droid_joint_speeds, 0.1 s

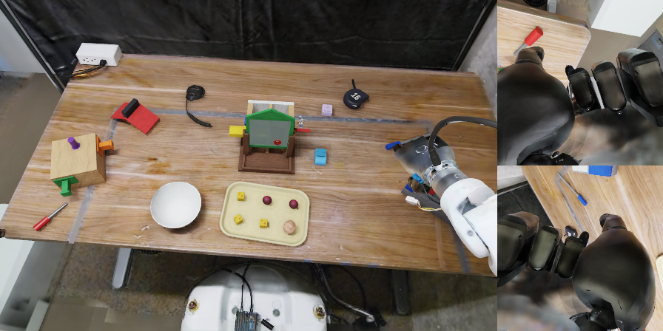R joints -100 -64 35 -148 -57 -8 45, 437 -324 238, 28 -22 -93, -96 -14 -26, 28, tips 4 -138 243, 4 -175 243, 13 -139 144, 30 -147 139, 45 -146 122. L joints 108 31 -52 -117 30 12 -34, 310 638 116, 22 -15 -96, 53 85 -1, 38, tips -41 136 239, -42 183 240, -17 145 149, 0 151 138, 18 158 128. Camera 38 19 900, 52 2 -86, 4 -100 0

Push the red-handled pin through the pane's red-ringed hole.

[0.00, 0.00, 0.00, 0.00, 0.00, 0.00, 0.00, 0.68, 0.000, 0.000, 0.000, 0.000, 0.000, 0.000, 0.000, 0.000, 0.000, 0.000, 0.000, 0.000, 0.000, 0.000, 0.000, -0.21, 0.10, 0.33, 0.09, 0.13, 0.19, 0.11, 0.61, 0.000, 0.000, 0.000, 0.000, 0.000, 0.000, 0.000, 0.000, 0.000, 0.000, 0.000, 0.000, 0.000, 0.000, 0.000]
